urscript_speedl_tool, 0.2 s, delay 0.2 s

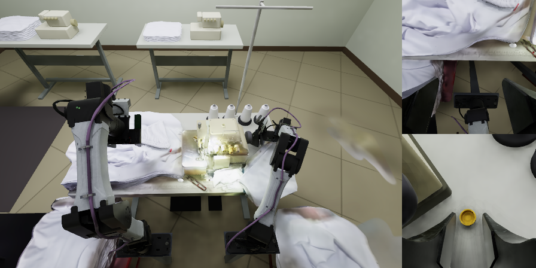R 285 807 628, -81 37 45, 53 13 84, 36. L -259 531 385, 1 89 46, 100 -3 4, 87. Camera 829, 1 77 63, 100 -2 0

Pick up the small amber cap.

speedl(in_tool([-0.006, 0.001, 0.009, 0.01, 0.01, 0.01]), a=5) # right
rq_move(164) # right
speedl(in_tool([0.000, 0.000, 0.000, 0.00, 0.00, 0.00]), a=5) # left
rq_move(12) # left
